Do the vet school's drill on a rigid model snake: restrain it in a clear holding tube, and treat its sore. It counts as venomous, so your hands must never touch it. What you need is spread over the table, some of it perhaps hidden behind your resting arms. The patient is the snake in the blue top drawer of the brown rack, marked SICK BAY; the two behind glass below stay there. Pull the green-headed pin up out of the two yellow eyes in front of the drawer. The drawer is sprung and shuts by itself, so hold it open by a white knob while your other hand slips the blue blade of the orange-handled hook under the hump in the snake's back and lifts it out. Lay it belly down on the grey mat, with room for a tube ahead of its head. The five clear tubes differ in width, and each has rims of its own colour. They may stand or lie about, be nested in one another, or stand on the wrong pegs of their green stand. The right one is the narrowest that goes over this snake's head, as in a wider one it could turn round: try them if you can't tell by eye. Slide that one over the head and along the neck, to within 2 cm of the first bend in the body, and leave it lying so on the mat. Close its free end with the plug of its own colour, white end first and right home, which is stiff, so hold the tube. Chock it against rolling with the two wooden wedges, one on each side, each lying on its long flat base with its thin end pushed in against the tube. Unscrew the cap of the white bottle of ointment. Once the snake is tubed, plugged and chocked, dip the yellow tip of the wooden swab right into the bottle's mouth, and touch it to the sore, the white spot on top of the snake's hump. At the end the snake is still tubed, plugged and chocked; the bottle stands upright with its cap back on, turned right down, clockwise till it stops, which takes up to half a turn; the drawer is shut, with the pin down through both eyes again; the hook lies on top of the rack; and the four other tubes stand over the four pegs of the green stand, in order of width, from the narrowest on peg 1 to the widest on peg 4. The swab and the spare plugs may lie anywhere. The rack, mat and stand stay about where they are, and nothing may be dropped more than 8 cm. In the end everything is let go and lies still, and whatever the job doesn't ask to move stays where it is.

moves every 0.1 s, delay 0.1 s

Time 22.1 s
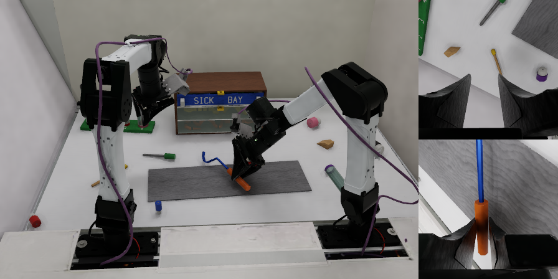C533 R518699502432573504566558548017 L453663527502596529546525415040

R499502501503500502490
R501503499
R502504497501500500514
R503505496500500500512
R503504496500500500511
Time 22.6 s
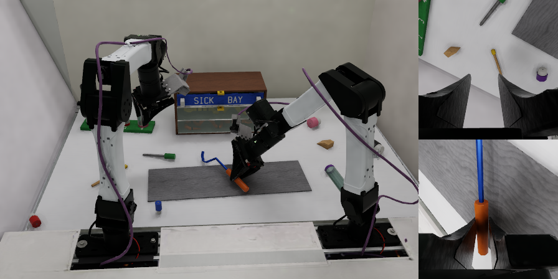C533 R518700503431572506565558549017 L453663527502596529546525415040

R504505497
R506506498
R506506498500501497500
R506506497500501497500
R506506498500501497500
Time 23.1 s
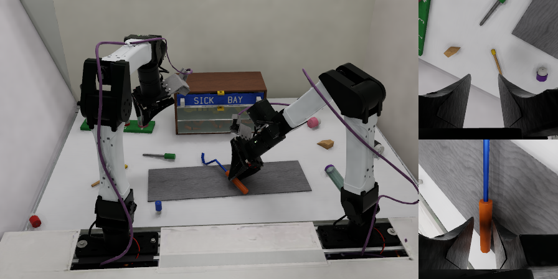C533 R517700502429570505563560550027 L453663527502596529546525415040

R506506498500501497500
R506506498500501496500
R506506497500501496500
R506506498500501496500
R506506498500501496500
R505505497499501497500
R505505497499501497500
R505505497499501497500
R505505497499501497500
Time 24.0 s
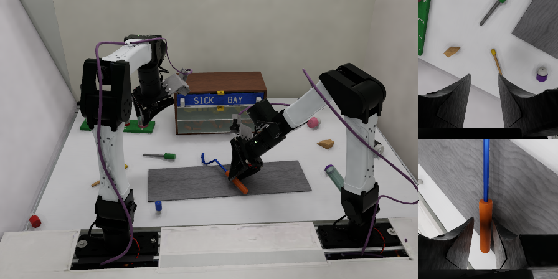C533 R517700502428570505562560550027 L453663527502596529546525415040

R505505498499501497500
R505505498499501497500
R505505498499500497500
R504505498499500497500
R510498497499500497500
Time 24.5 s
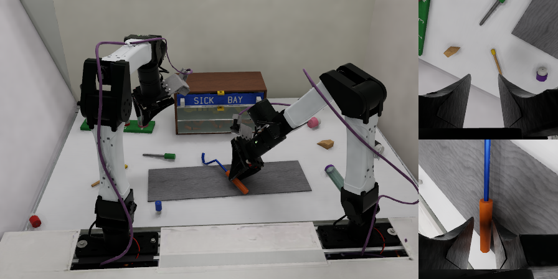C533 R517700503429570506563560550027 L453663527502596529546525415040

R516492497499500497500
R519481496
R518469496
R512456498500498503500
R505444501502497506500
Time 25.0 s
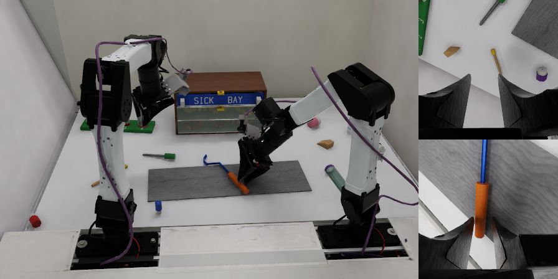C533 R524699501435576506569555547027 L453663527502596529546525415040

R509439507506500506500
R515437511510503505500
R532436512514508501500 L515505494499509504500
R544436513517512498500 L529510488498517508500
R553433515520515495500 L547515480497527512506
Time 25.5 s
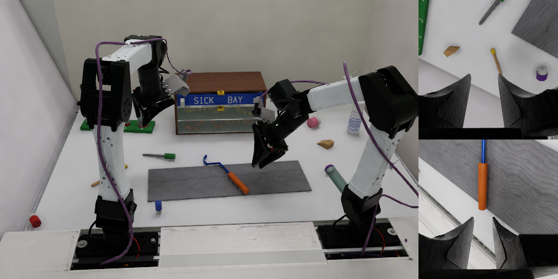C533 R536683501440578515575549544027 L454664525501596527544524414040

R558431516522516494500 L558514478499534513506
R562431516523517492500 L562513478500537515508
R564433515523518491500 L563512479501538516500
R565434514522518490500 L565513480502539516507
R565434514522517490500 L565518480500540517500
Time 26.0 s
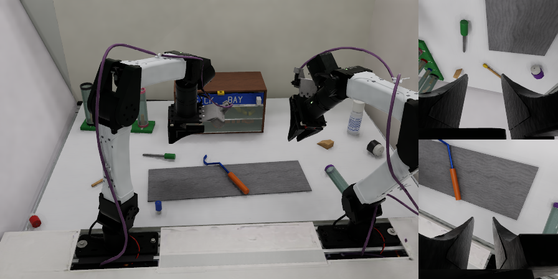C533 R562662504459578548591528532027 L478671513495597522497522403050

R563436514522516490500 L564522479499540518500
R560437514522514491500 L564522480499540518500
R550443512520511492500 L564517482499539517500
R541446512519508493500 L566511485500538514500
R528453512517504494500 L556506487500533512500
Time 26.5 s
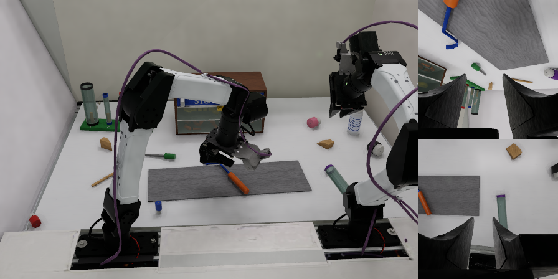C533 R589644507488571570599508510027 L504681502486596523445511417053

R521457512516502496500 L546505488500529512500
R512462512515500498500 L533503490500524511500
R507464512514499499500 L527501493500520509500
R499468512513496500500 L519499495500515507500
R495470512513495501500 L514496498500511506500
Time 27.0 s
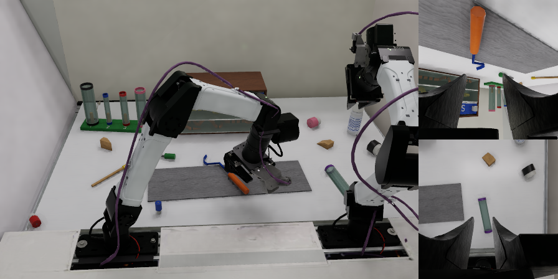C533 R599639507499567574600500501027 L521686496483595527421503439053

R493471512512495502500 L508495500500507504500
R492472512512496503500 L505495500500505503500
R492472512512496503500 L502495500500504503500
R492472512512496503500 L502495500501503502500
R493474512511496503500 L503495500501503502500
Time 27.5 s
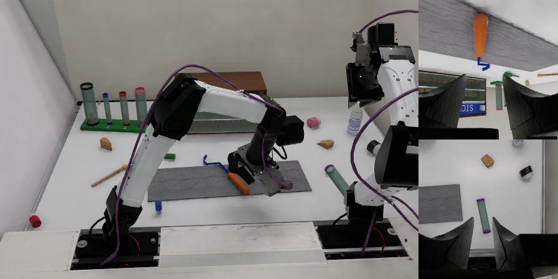C533 R600638507499566575600499502027 L523686496482594527418500443053

R494480511509497502500 L503495500501503502500
R496488508506498501500 L503496500
R498495505503499501500 L501498500
R499498502
hold
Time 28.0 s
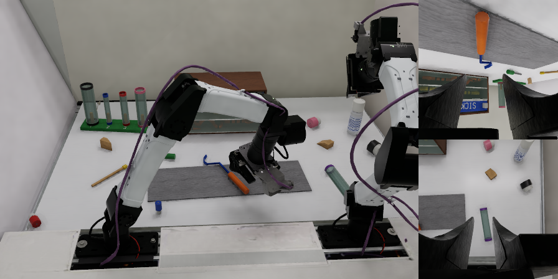C533 R598631510496559581600500505027 L523685496481594528416499446053

hold
hold
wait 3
L501508503500501499493
L500515506500503499493
L500523509500505499490
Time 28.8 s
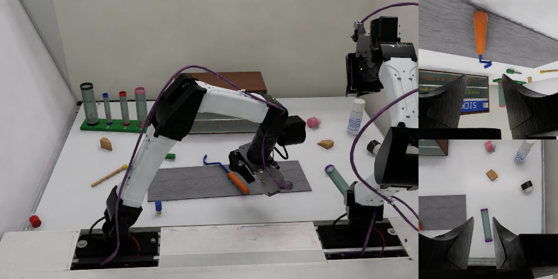C533 R598631510495559581600501506027 L523685496480594528416499446052

L498530510500506500495
L499530511500505499500
L499530513501504498500
L499529513
L498528512
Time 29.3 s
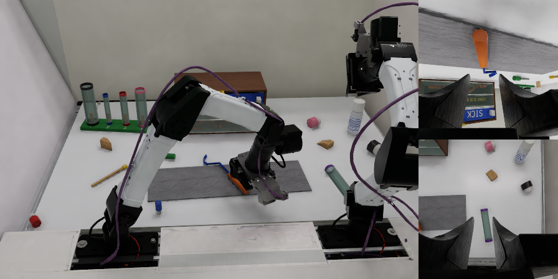C533 R598631510495558581600501506027 L523694497482594529412497453042

L498524510
L498521509
L497517508
L497515507
L495512506
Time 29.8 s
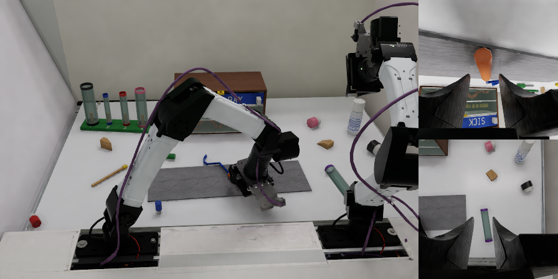C533 R598631510495559581600501506027 L523700499483594530411499454042

L495510505
L495508505
L495507504
L494507504
L494507504
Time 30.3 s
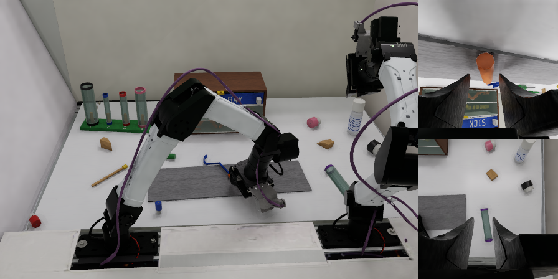C533 R598631510495559581600501506027 L524701500484594530411499454042

L494505503
L497503502
hold
hold
hold
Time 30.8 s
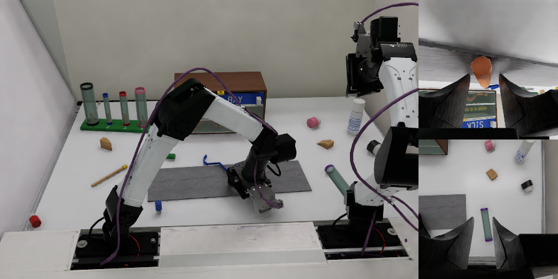C533 R598631510495559581600501506027 L522703501483594530412499453042

hold
hold
L500499500499500500460
L500499500499500500460
L500499499499500500472
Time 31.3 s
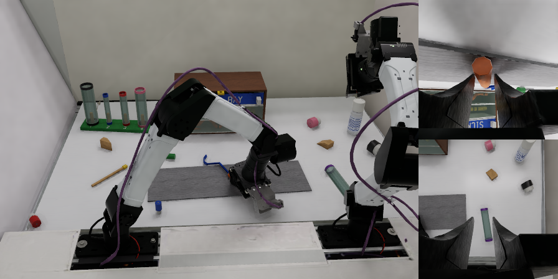C533 R598631510495559581600501506027 L522703501484594530412500453023

L500499499500500500483
L500499499500500500483
L500499500500500500483
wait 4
L500490500
L500481500
L500472500
L502464501
R487508511503500500505 L502456503501499495490
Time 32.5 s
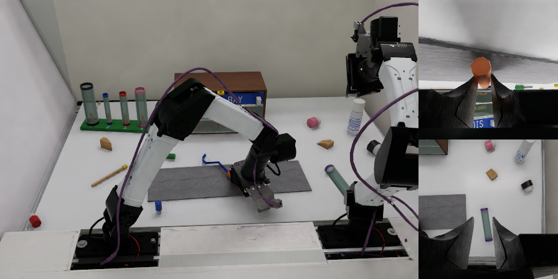C533 R598631510495559581600501506027 L521702500481594529412497453017

R474516522506500500500 L500450505501498493490
R457527536510500500510 L494439511502496484490
R450532546513502501507 L490431518502494476490
R450530555517506502512 L484419524503493467490
R450525561521509503508 L479413527503492462490
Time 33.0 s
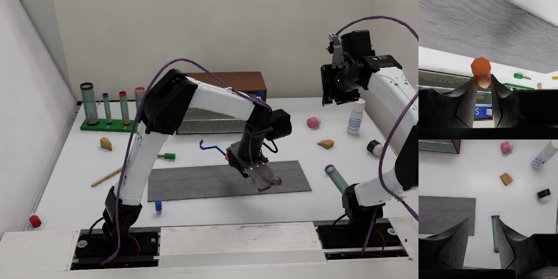C533 R583642517489557581599499514039 L519685505491595530415508449017

R448522564523509504509 L481413528503493458490
R445521563524509505505 L485415528503494456490
R447515560525508507500 L490421526502495457490
R448511557525507507500 L495423525503496458490
R455507549523506508500 L502426523504498461490
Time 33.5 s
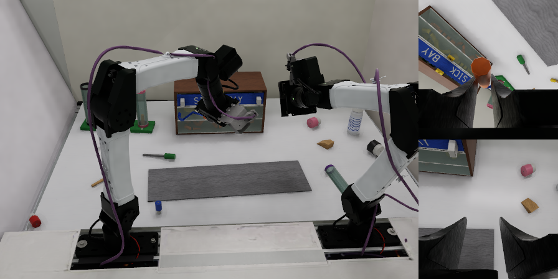C533 R562660537492545589599495511049 L504655517527590534436544436017

R459503542521505507500 L506427521505499463490
R468499532518504507500 L509434516506501467490
R474496525516503506500 L510440513506501471490
R481491517513503505500 L512451508506502476490
R486488513512502504500 L513456506506502480490
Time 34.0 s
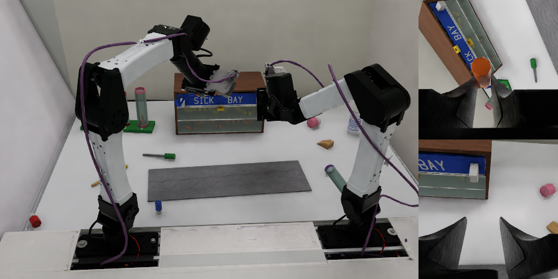C533 R548668551494532595600497508049 L500639524550578537456560433018

R490485508509501503500 L513463504506502484490
R493485505508501502500 L513465503507502486490
R495487502506501501500 L512468503507501488490
R496489501505501501500 L511470503507501489490
R496492500504500500500 L510470504507501489490
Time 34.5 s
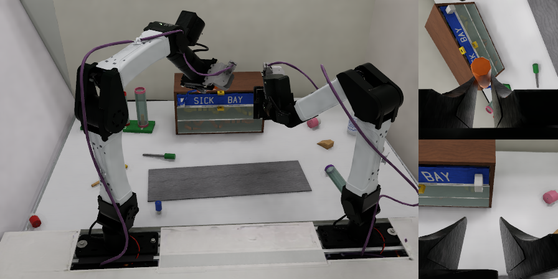C533 R547667554494526596600499506049 L501637524555575536460562432018

R496493500503500500500 L510470504507501489490
R496494500 L509471504507501490490
R498496500 L507478503506500492490
R499498501 L504488502504500496490
L502498502
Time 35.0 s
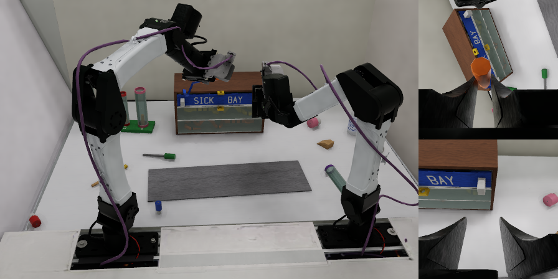C533 R545665554494523597600499506049 L503629525562567540466569437018

L501505502
L500507501
L500507501
L500507501
L500507501
L500507501
L500507501
R498502509500501500495 L500507501
R497503519500501500495 L500506501
R496504525500502500493 L500505500
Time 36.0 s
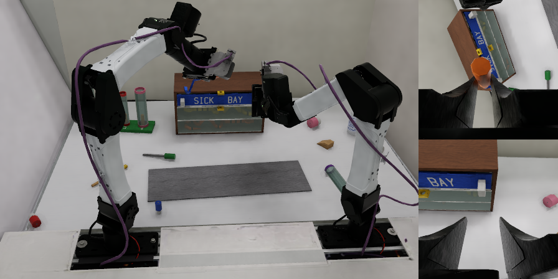C533 R545665555494523597600499506047 L503628526563566541467571437018

R498504526 L499503500
R500502523 L499502499
R502501522 L498502500
R501501519 L499502499
R501501518 L498502499
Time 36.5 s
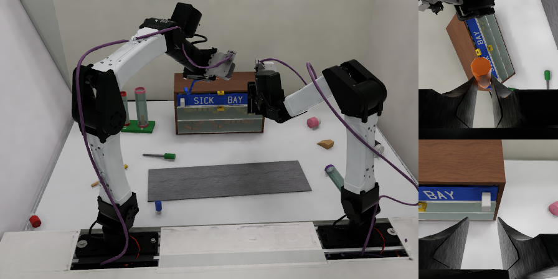C533 R542667563497523597600499504042 L503629526563566541467570437018

R501502516 L499502499
R502501514
R502501512
R502501511
R502500510
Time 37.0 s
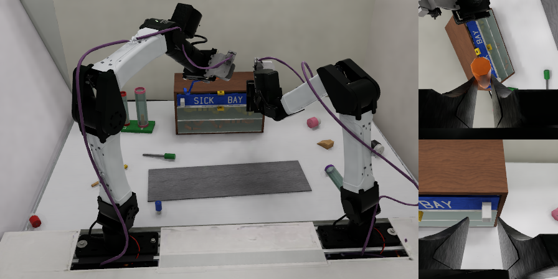C533 R542668568497523597600499504042 L503629526562567541466570437018

R502500510
R503500509
R503500509
R503500506
R503500505
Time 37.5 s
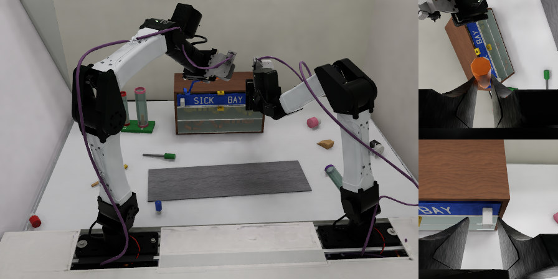C533 R542669571496523597600499504042 L503629526562567541466570437018

R503499503
R503499503
R504499503
R504499503
R503499503
R502500502
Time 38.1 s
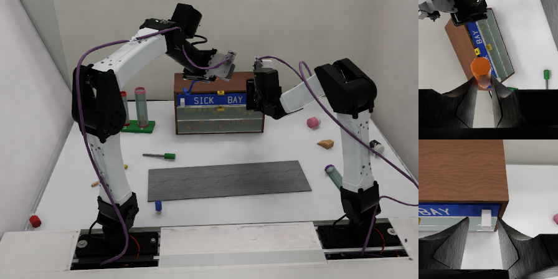C533 R542669571496523597600499504042 L503629526562567541466570437018

hold
hold
hold
hold
hold
R500501500500501500460
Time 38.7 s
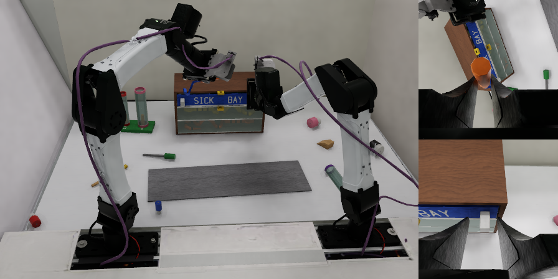C533 R542668572495523597600499505042 L503629526562567540466570437018

R500501500500501500460
R500501500500501500472
R497500499500499501486
R497500499500499501486
R497501499500499501486
R497500499
R497501499
R497500499
R497501499
R497501499
R497501499
R497501499
R497501499
R499500492
R501500485
R501500476
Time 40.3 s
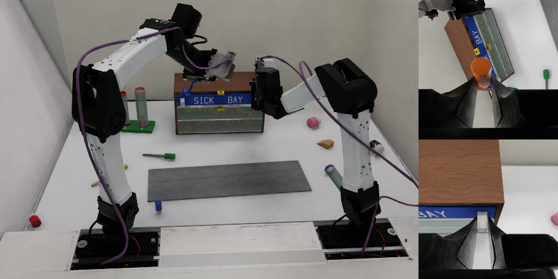C533 R543668572497522597600499503014 L503629526562567540466570437018

R503501468
R505501462
R505501459
R505500459
R505500459
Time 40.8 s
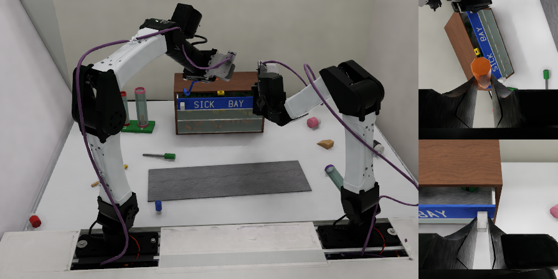C533 R544668564496521598600500504014 L503629526562567540466570437018

R505500459
R505500459
R505500459
R505499459
R505499459
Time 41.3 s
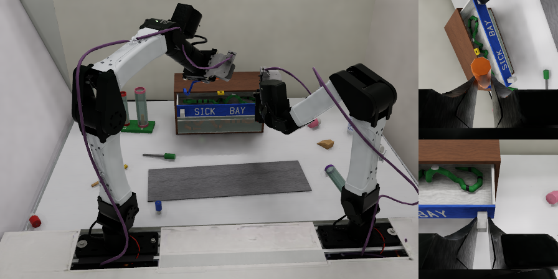C533 R544668552496521598600500504014 L503629526562567540466570437018

R505499458
R504499468
R504499477
R503498485
R503498488
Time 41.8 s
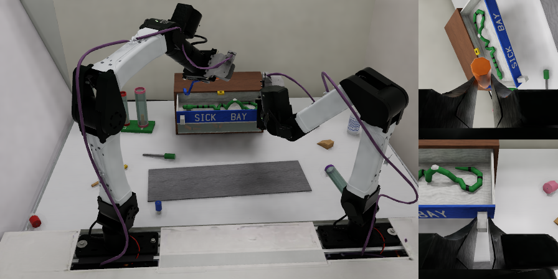C533 R545668544496521598600500504014 L503629526562567540466570437018

R503498488
R503498488
R503498490
R502498494
R502498498
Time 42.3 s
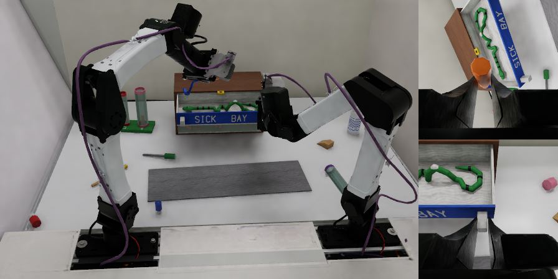C533 R545668541496522597600500504014 L503629526562567540466570437018

R502498501
R502498501
R502498502
R501498502 L506494499500504496490
R501498501 L512487497501508493490
R501498501 L520482496502514489490
R501498501 L526477495504517486490
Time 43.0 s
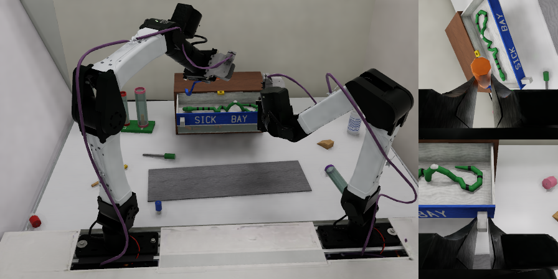C533 R545669540496523597600500504014 L504629525565566538466570437018

R501498501 L530478497506520483490
R501498501 L534480498507521480490
R501498501 L536492498508523479490
R501498501 L536504496507524479490
R501498501 L531508497507521481490
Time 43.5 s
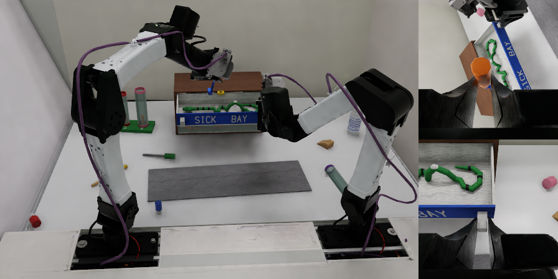C533 R545669540496523597600500504014 L513628522581553524466576445018

R501498501 L525504499508517484490
R501498501 L518498501509512486490
R501498501 L513496502508509489490
R501498501 L509495502507506491490
R501498501 L506492502506505493490
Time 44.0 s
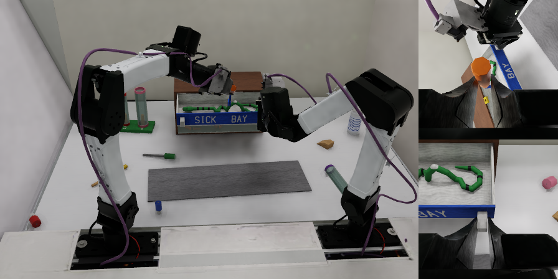C533 R545669540496523597600500504014 L520636521590542512468581451018

R501498501 L504491502505504494490
R501498501 L503490502504503495490
R501499501 L502492501503503496490
R501499501 L501493501503502497490
R501499501 L501494500502502497490
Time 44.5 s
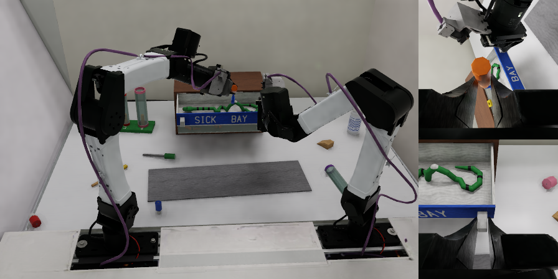C533 R545669540496523597600500504014 L521635521591539511470584455018

R501498501 L501495501502502497490
L501496500
R501498501 L501498500
hold
R501499501
